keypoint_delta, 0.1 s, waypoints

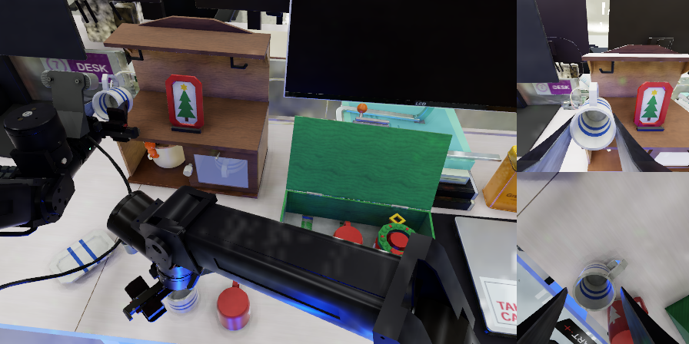R -129 548 263, -19 96 19, 72 0 70, 69. L -270 384 533, 16 7 98, 99 -1 -16, 54. Camera 607, 0 72 69, 100 0 0

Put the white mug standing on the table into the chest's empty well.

R500507501496499499502499506 L501499500489502501508501498
